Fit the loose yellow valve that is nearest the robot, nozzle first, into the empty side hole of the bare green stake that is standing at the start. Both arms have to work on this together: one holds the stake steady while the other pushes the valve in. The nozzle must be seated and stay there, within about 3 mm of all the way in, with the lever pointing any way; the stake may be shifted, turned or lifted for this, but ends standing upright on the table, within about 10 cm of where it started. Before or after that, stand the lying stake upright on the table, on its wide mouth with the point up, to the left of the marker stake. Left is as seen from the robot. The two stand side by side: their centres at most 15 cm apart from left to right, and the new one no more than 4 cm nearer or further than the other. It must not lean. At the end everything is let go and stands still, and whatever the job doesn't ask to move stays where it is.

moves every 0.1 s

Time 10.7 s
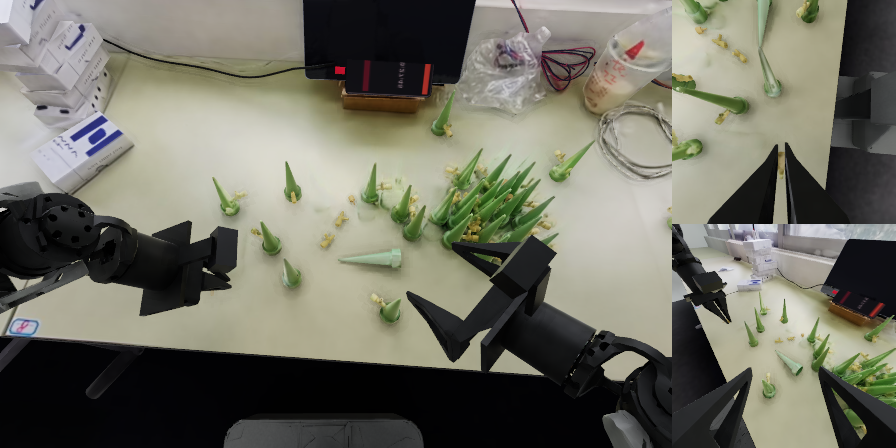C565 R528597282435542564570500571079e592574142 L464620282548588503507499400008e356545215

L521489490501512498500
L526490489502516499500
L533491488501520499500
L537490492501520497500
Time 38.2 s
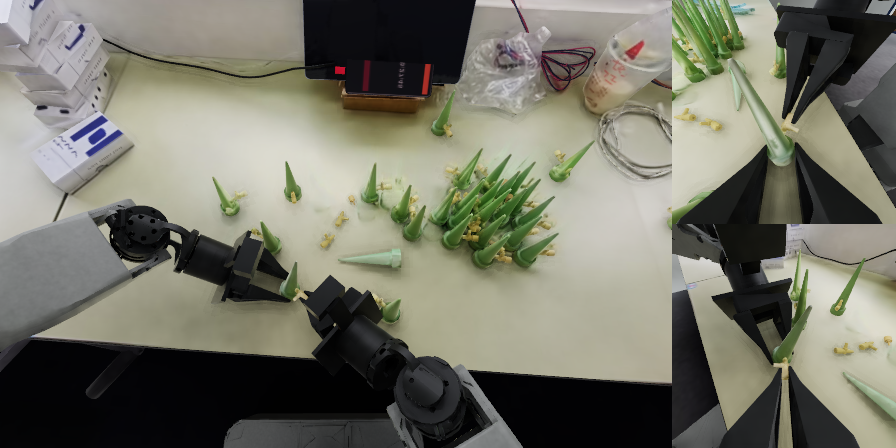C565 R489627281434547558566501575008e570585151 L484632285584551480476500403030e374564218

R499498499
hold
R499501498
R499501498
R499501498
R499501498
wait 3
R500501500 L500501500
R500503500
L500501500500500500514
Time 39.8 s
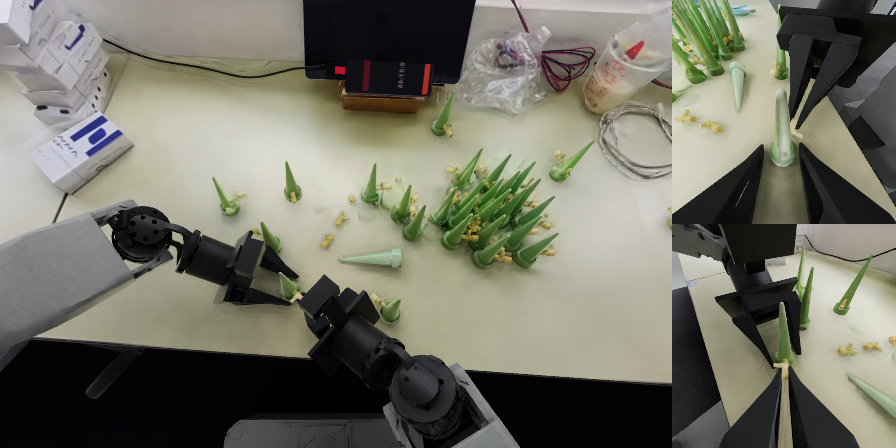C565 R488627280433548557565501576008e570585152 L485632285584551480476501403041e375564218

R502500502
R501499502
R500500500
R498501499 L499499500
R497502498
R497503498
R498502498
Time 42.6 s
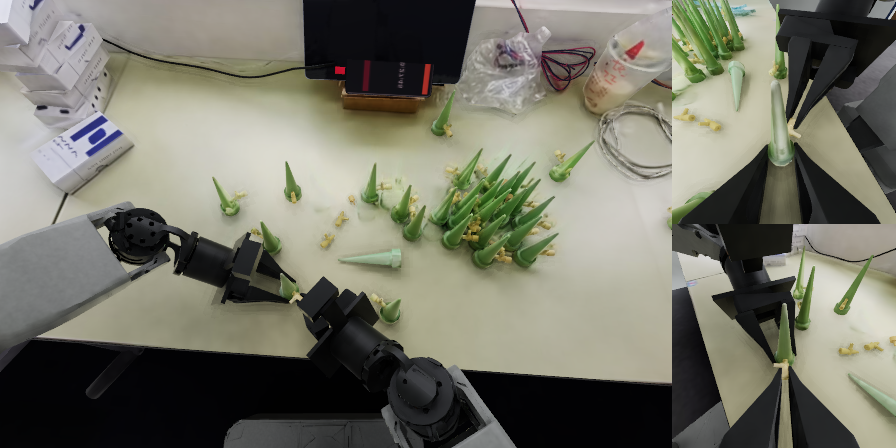C565 R487627280434548558566500575008e570585152 L484632284584551480477500403029e374564217

hold
hold
L500500500500500500471
L500500500500500500471
L500500500500500500473
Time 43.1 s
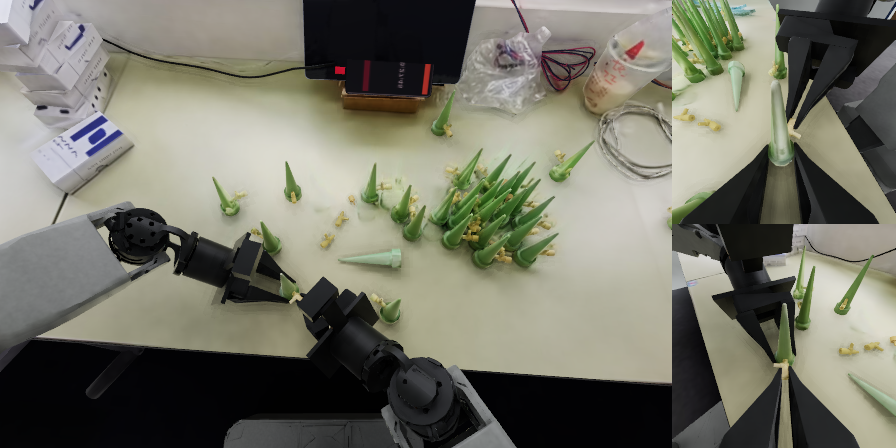C565 R487627280433548558566500575008e570585152 L484632284584551480477500403028e374564217

L500500500500500500473
L500500500500500500473
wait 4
R497500502
R495499504
R496499504
R495500504
R493499505
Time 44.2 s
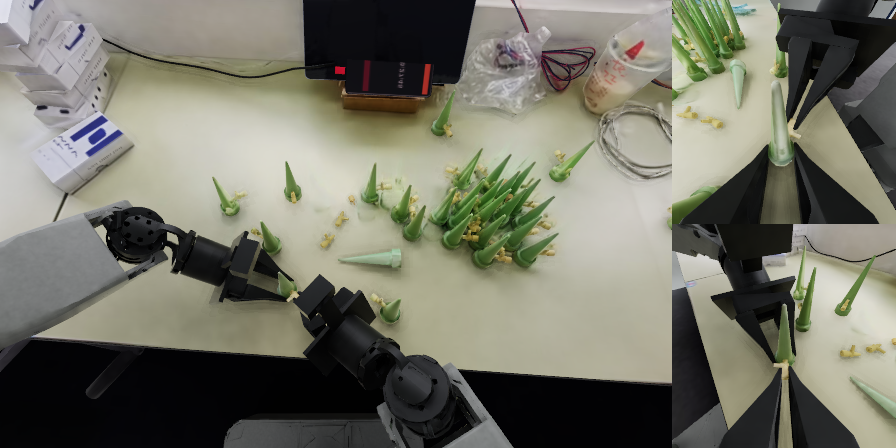C565 R486627281434548558566500575008e569586152 L483632285584551481477501403028e374563217

R495499504
R495499504 L501500498
R494499505 L502500497
R494499504 L502500497
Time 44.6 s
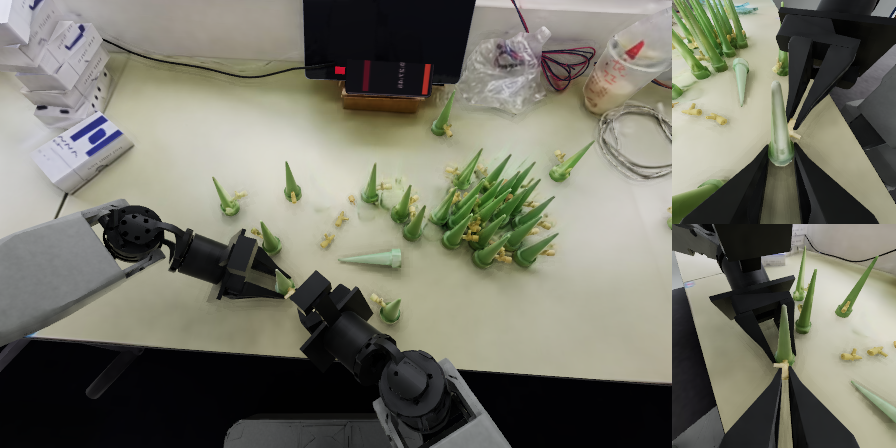C565 R485627282434548558566500575008e568586153 L482632286584552482478501402028e373563217

R495499503 L503500497
R496499502 L504500495
R496499502 L504500495
R497499501 L503500496
R497499501 L503500496
R496499501 L503500496
R496499501 L503500496
R497499502 L503500496
R497499502 L503500496
R497499501 L503500496
R496499501 L503500496
R497499502 L503500496
R497499501 L503500496
R499499499 L503500496
R501499498 L503500496
R502499497 L503500496
R503499497 L503500497
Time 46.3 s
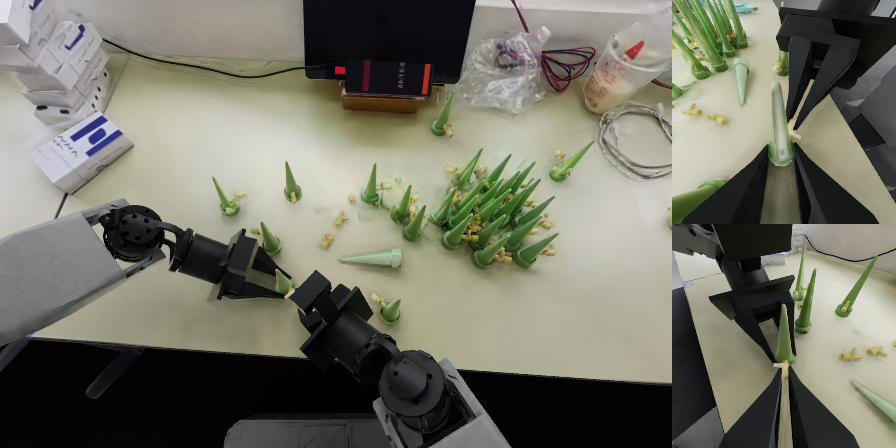C565 R486627282434548558566500575008e568586153 L482632285584551481478501402028e373563217

R503499497 L502500498
R502499498
hold
hold
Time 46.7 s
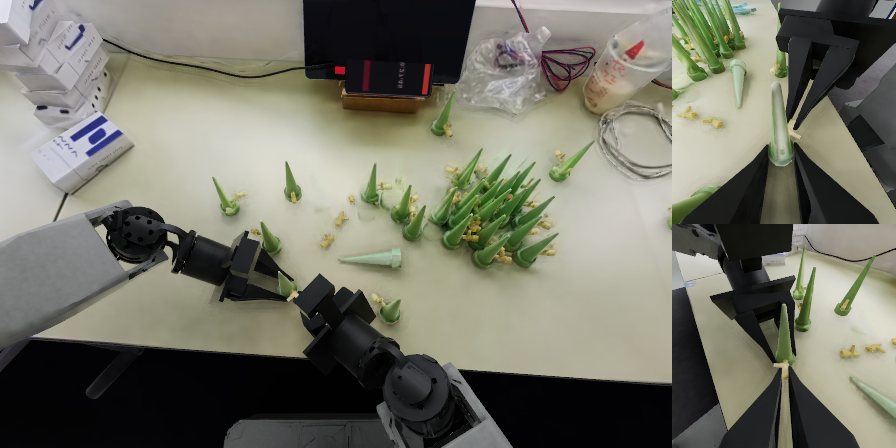C565 R487628281434548558566500575008e569586152 L483632284584551481477501403028e374564217

L498500501
L498500501
hold
L499500502
L499500501
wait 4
R499500500500500500539
R499499500500500500539
R500499500500500500530 L499500502
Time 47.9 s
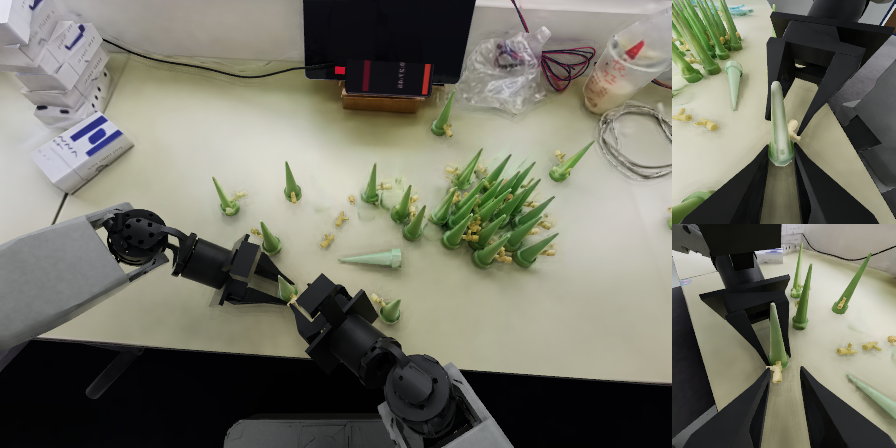C565 R487628281435548558567500575040e569586152 L483632283584551479476500403028e374564217

R497498498500498501510 L498500505
R498498499 L498500505
R502499502 L498501505
R502499502 L498500504
R502499501 L499500502
hold
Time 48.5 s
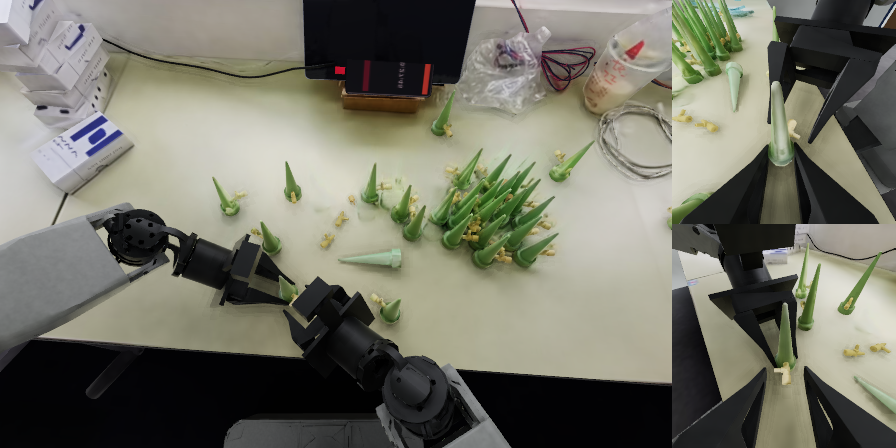C565 R486628280433548557565501576044e569586152 L484632283584550479476500403028e374564217

hold
hold
hold
R500500500504500504493
R501499499507499508493
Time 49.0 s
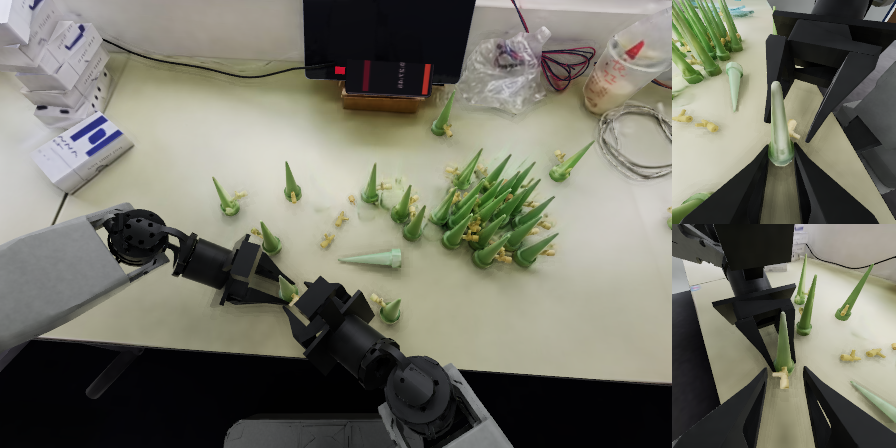C565 R486627281432544558565500576043e569586152 L484632283584550479476500403028e374564217

R503503497508499510493
R503505494507498510500
R502506494503499505500
R501504497
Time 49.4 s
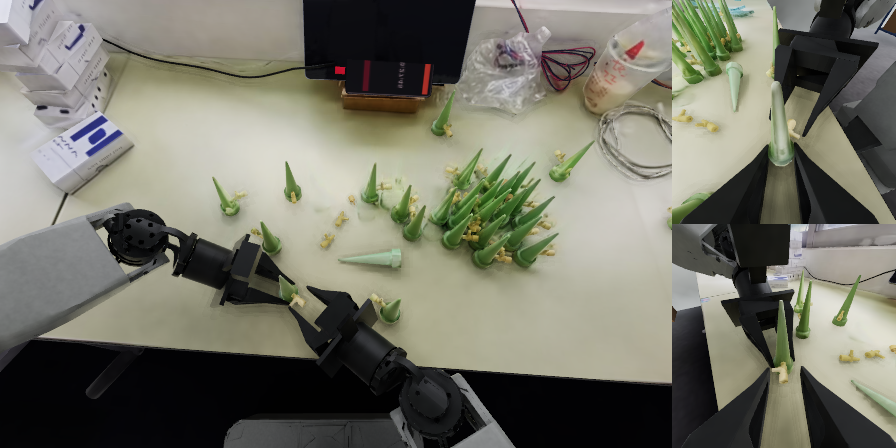C565 R487627280426530561564500577036e570585151 L484632283584550479476500403028e374564217

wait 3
R500501498
R500501497
R500501497500500500464
R500500498500500500464
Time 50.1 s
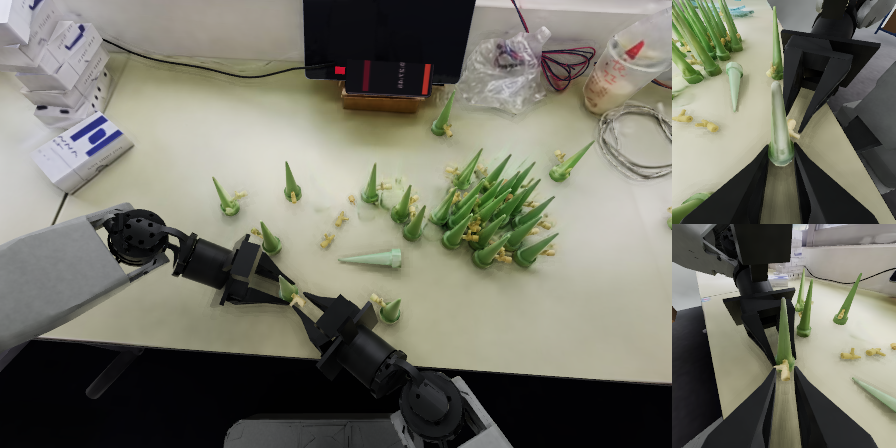C565 R487628280426530561564501577021e570585150 L484632283584550479476500403028e374564217

R500500499500500500479
R500500500501500500493
R500500500501500500493
R500500500500500500493
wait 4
R500500500497498496493
R500499500494497492493
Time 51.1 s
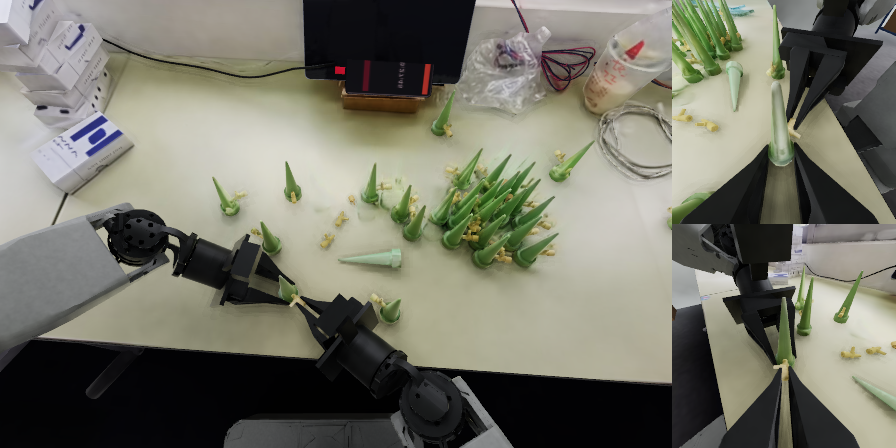C565 R487628279427534560564501577008e570585150 L484632283584551479476500403028e374564217

R500498501493497490493
R499496503493497491493
R497496504496498495493
R496496505
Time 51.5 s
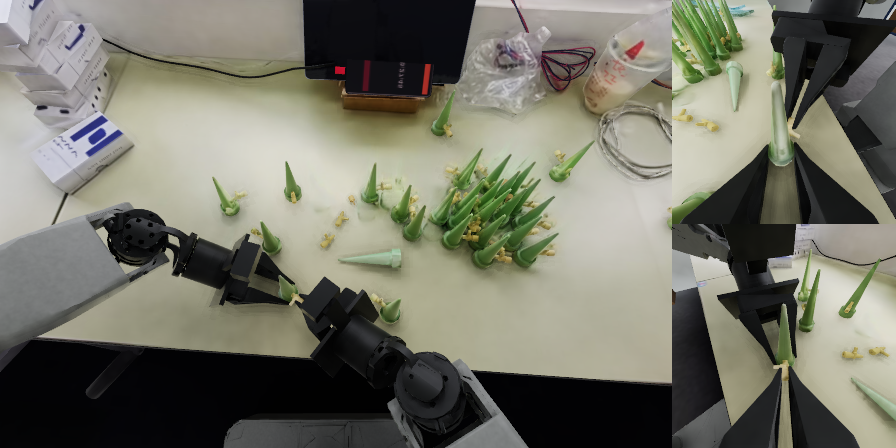C565 R487627280430546554561501579008e572586154 L484632283584551480476500403028e374564217

R494497505
R494497505
R495497503
R496497502
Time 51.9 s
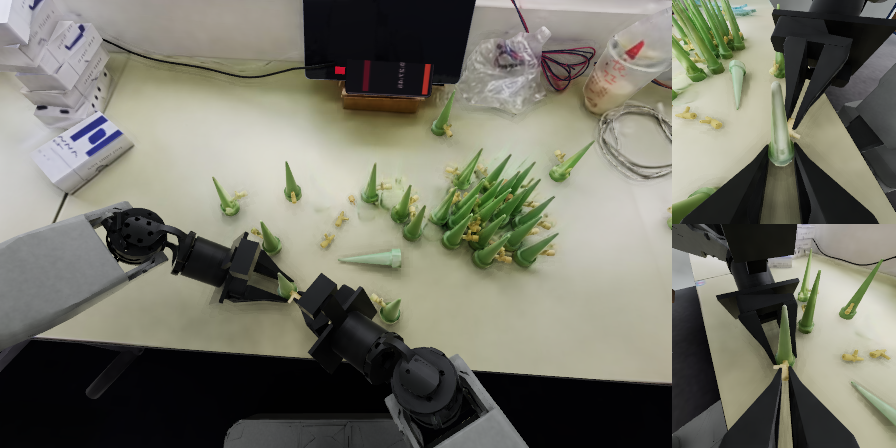C565 R487627281430547554561500579008e572586155 L483632284584551480477500403028e374564217

R497498501
R497498501
R497498501
R497498501
R497498501
R498499501
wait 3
R498499500
R496498502
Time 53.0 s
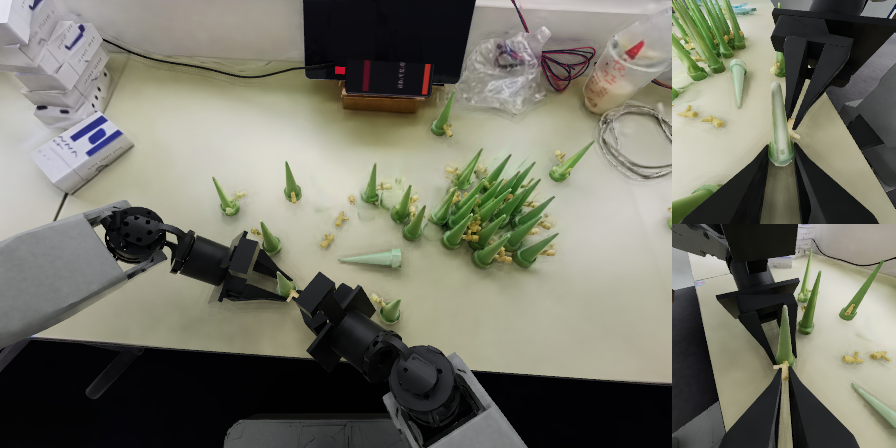C565 R486627281430547554561500579008e571586155 L483632285584551481477501403028e373563217

R495498503
R494498503
R496498502 L502500498
R497498501 L503500497
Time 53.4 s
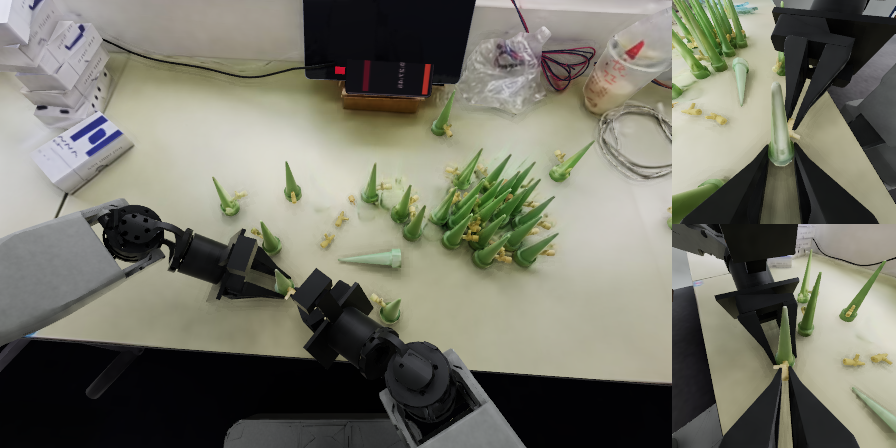C565 R485627282430547554561500579008e571587156 L482632285584552481478501402028e373563217

R497498500 L503500497
R497498500 L503500497
R497498500 L503500497
R497498500 L503499497
R497498500 L503500497
R497498500 L503500497
R497498500 L503500497
R497498500 L503500497
R497498500 L503500497
R497498500 L502500497
R497498500 L503500497
R497498500 L504500496
R497499500499499499493 L505500495
R497499500498499498493 L506500495
R497499500498500498493 L507500494
R497499500 L506500493
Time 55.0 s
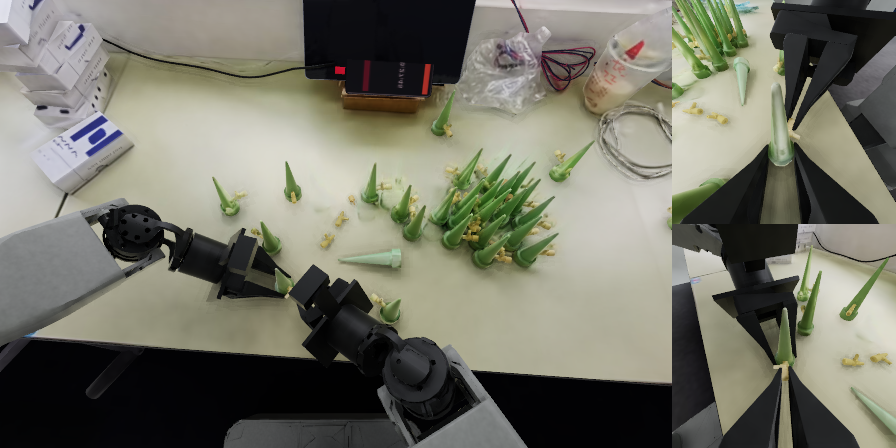C565 R485627283432550553561500579008e571587157 L482632286584552482478501402028e373563217

R497499499 L506500493
R497499499 L506500493
R497500499 L506500493
R497500499 L506500493
R496499499 L506500493
R496499499 L506500493
R497500499 L506500493
R497499499 L506500493
R496499499 L506500493
R496500499 L506500493
R496499499 L506500493
R496499499 L506500493
R496499497500498501493 L506500493
R495499496500496501493 L506500493
R494499495501495502493 L506500493
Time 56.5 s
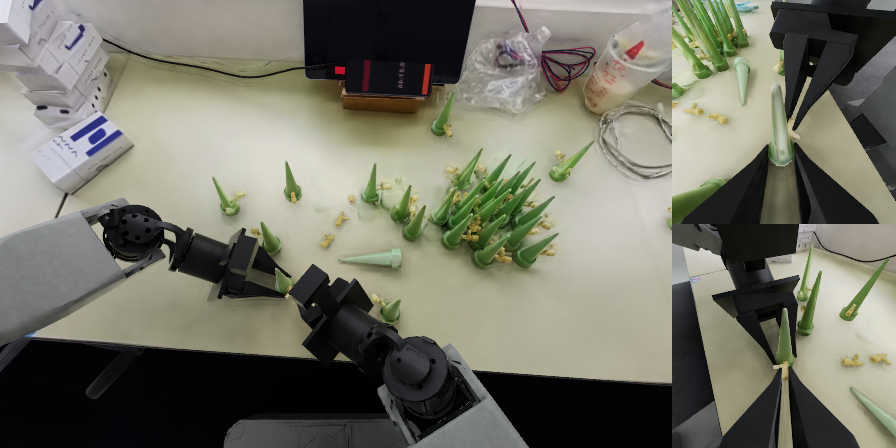C565 R485627283432550553561500579008e571587157 L482632286583552482479501402028e373563217

R493499495501494502493 L506500493
R493500495500496502493 L506500493
R494500495499497502493 L506500493
R493499495 L506500493
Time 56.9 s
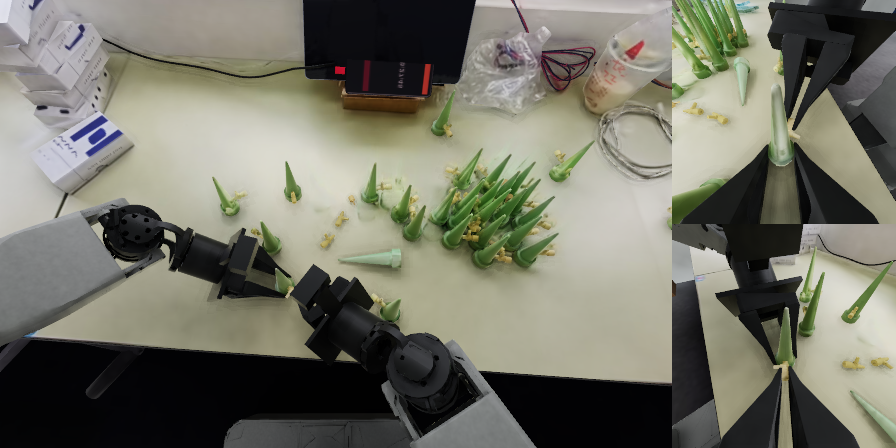C565 R485627283430549551558499581008e572587158 L482632286583552482479501402028e373563217

R493498495 L506500493
R493498495 L506500493
R493499495 L506500493
R493499495 L506500493
R493499495 L506500493
R493499495 L506500493
R493498495 L506500493
R493498495 L506500493
R493499495 L506500493
R493499495 L506500493
R493499497500499502493 L506500493
R493498499500500502493 L506500493
R492498500500501503493 L506500493
R491497501501502503493 L506500493
R491497500 L506500492
R492497499 L507500491
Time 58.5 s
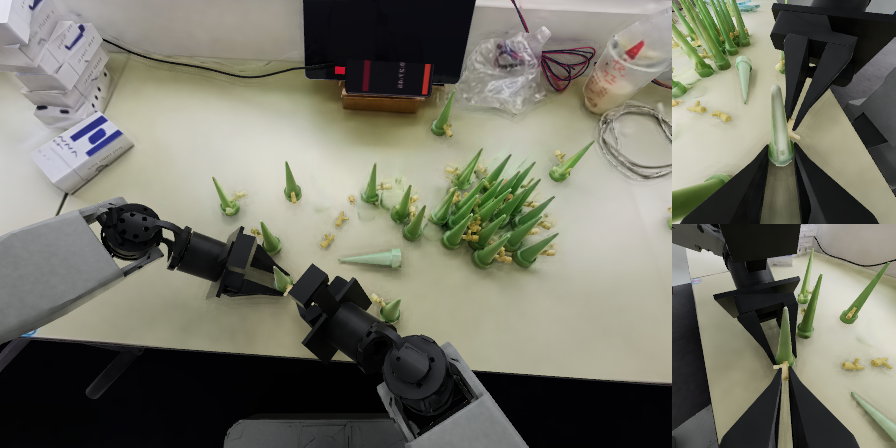C565 R485627283430548553560499580008e571587158 L481632287583553483479502402028e373563217

R493497498 L508500491
R493497498 L508499491
R493497498 L508500490
R493497498 L508500490
R493497498 L508500490
R494497498 L508500491
R494497498 L508499491
R493498498 L508499490
R493498498 L508500490
R493497498 L508500491
R493497498 L508500490
R498498495 L507500491
R502498493 L506499492
R502500493 L506500492
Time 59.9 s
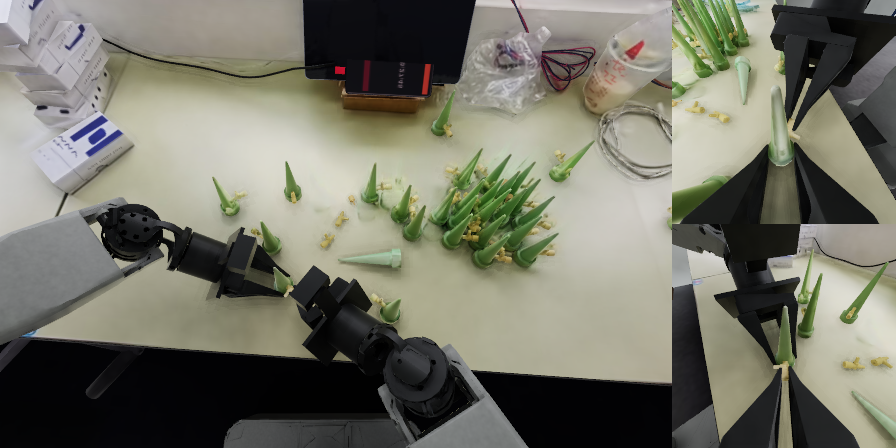C565 R485627283430547553560499580008e571587157 L482632286583552483479501402028e373563217

R503500494500500501493 L505500494
R505501493 L503500497
R506501493 L502500497
R505500495500501501493
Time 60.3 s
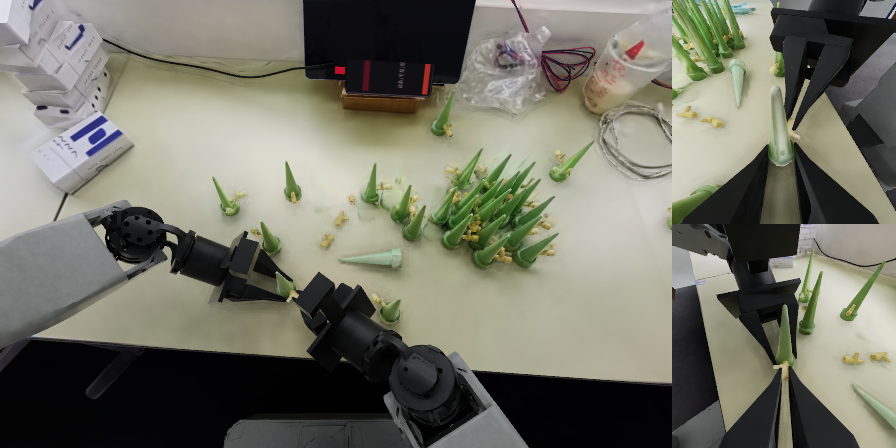C565 R486627281430547554560500580008e572586155 L483632284584551480477501403028e373563217

R506501495
R507501495 L499500502
R508501495 L499500503
R506501497 L498500504
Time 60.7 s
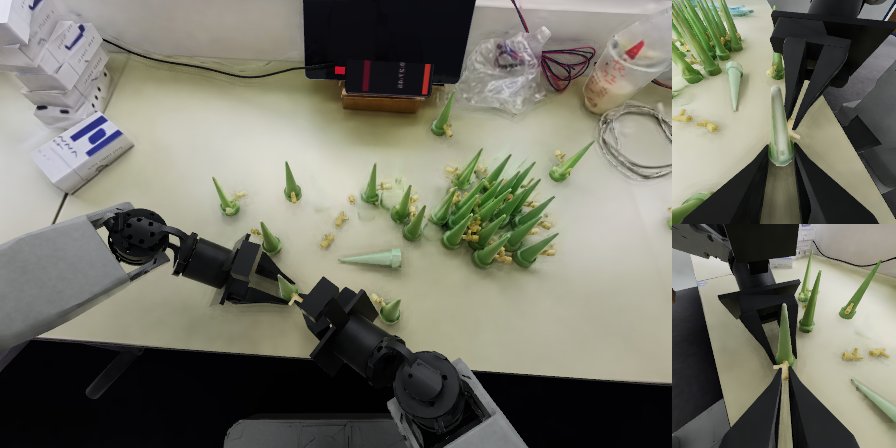C565 R487627280429546554561500579008e572586154 L484632283584550479476500403028e374564217

R505501498 L497500504
R504501499 L497501504
R504501499 L497501503
R504501498 L498500502
R504502499 L498500502
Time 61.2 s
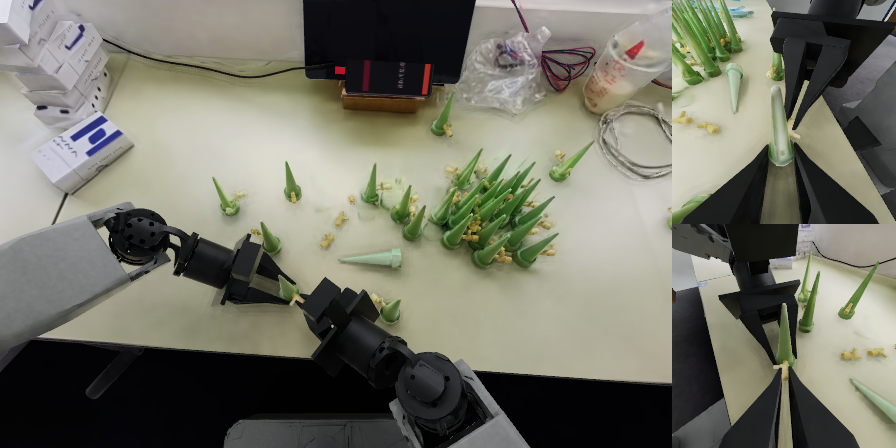C565 R487627280429545554561500579008e573585153 L484632283584550479476500403028e374564217

R503502499 L499500501
R502502499
R501502499
R501502499
hold
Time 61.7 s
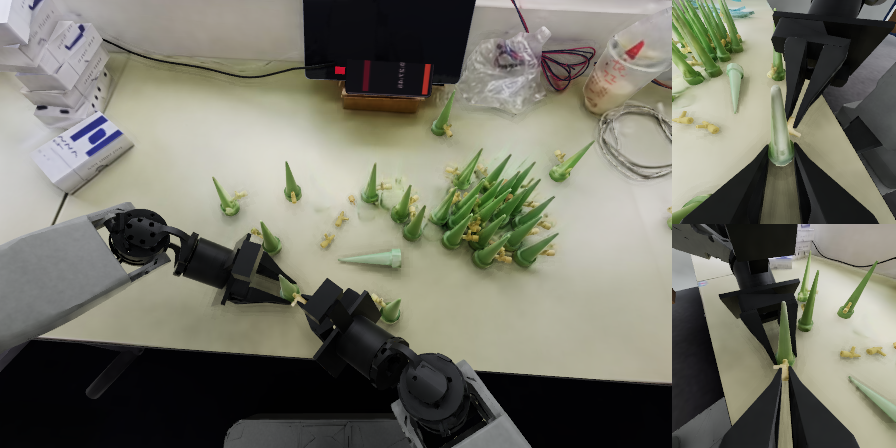C565 R488627280429546554561500579008e573585153 L484632283584550479476500403028e374564217

hold
R503501497
R506501495
R508501493
R508501493
R508500495
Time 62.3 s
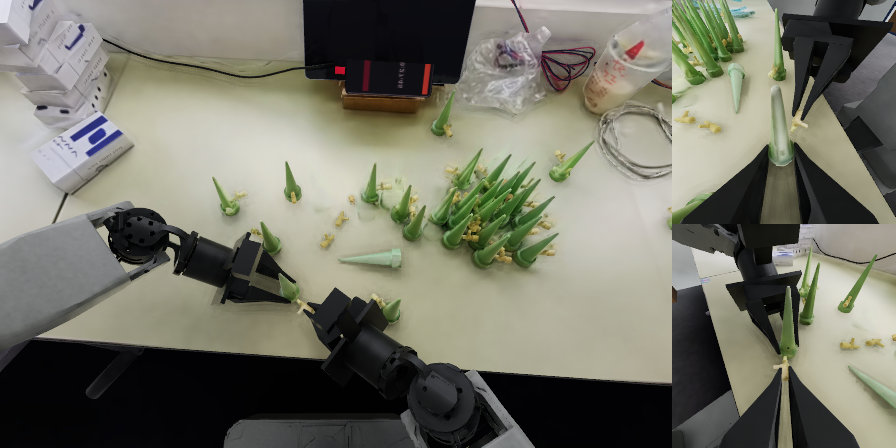C565 R491628277429546554561501579008e575584151 L484631284584550480476501403028e374564217

R506499497
R501499501
R496499504
R494498506
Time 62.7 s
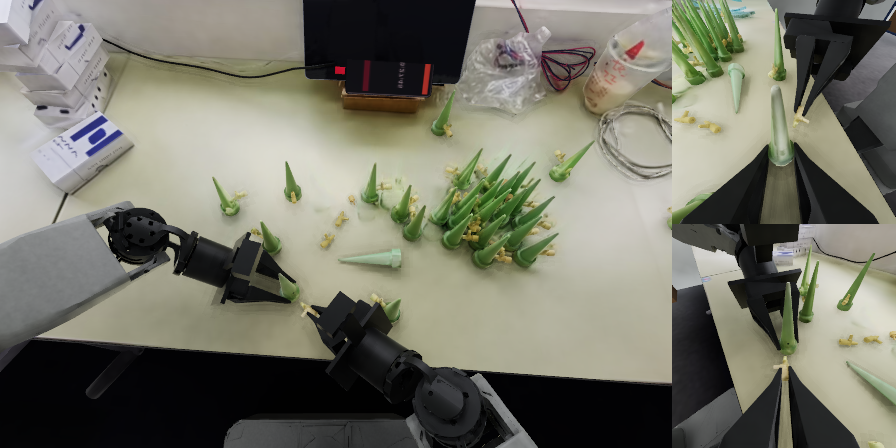C565 R492628276429546554561501579008e576583150 L484631284584550480476501403028e374564217

R495497506
R497497506
R498499504
R498499503
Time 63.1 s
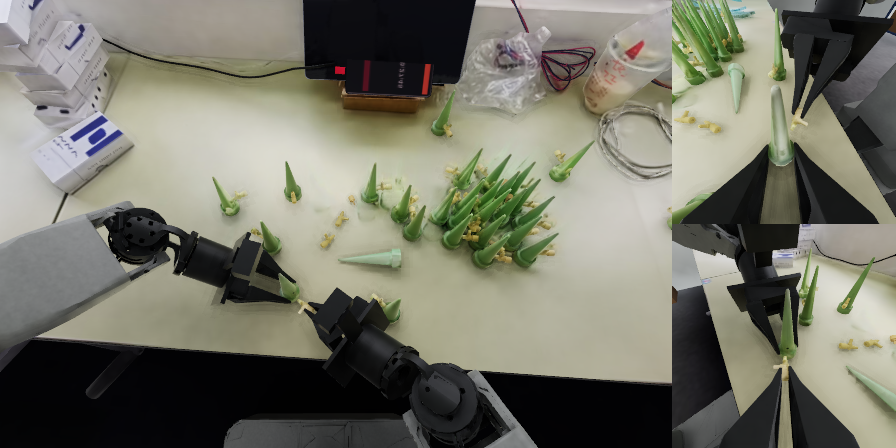C565 R490627277429546554561500580008e575584151 L484631284584550480476501403028e374564217

R499499503
R499499503
R499499502
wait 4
R500499502500498499493
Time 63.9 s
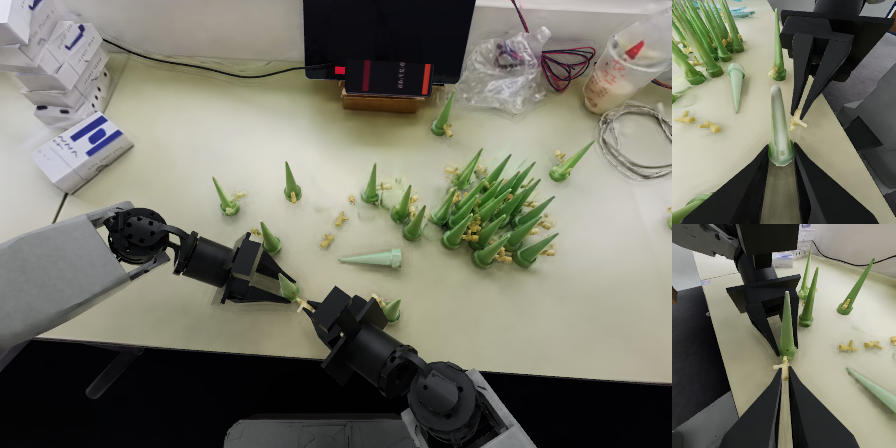C565 R490627277429546554561500580008e575584152 L484631284584550480476501403028e374564217

R499499504499497499493
R499498505500497499493
R500499505500498499493
hold
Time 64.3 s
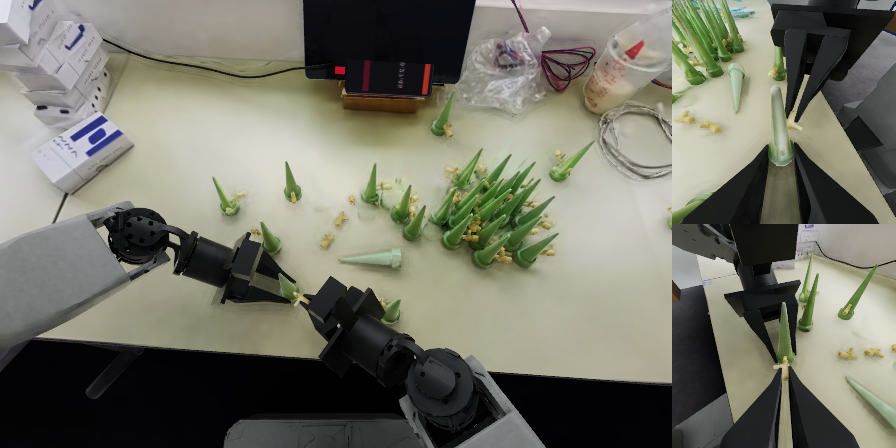C565 R489626280428546552558500581008e575585154 L484631284584550480476501403028e374564217

hold
R501501499
R501501499
R501501499
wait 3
R500501500
hold
R499501501
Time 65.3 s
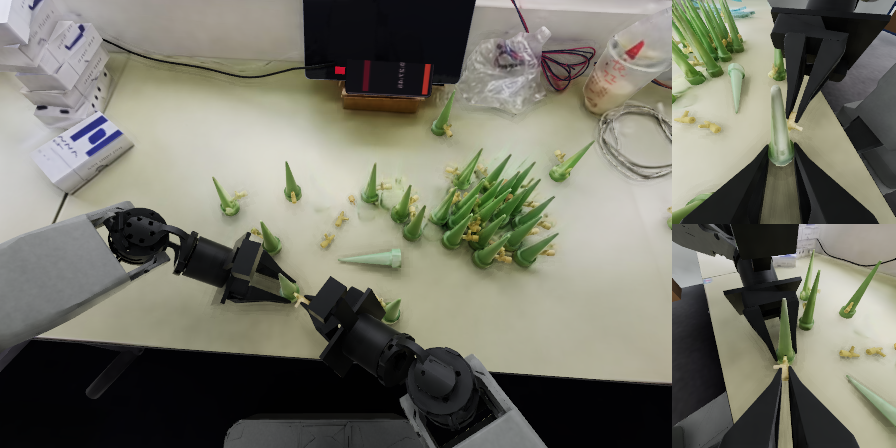C565 R489626279428547551558500582008e576585155 L484631284584550480476501403028e374564217

R499501502
R498501502
R497500503
R497499502
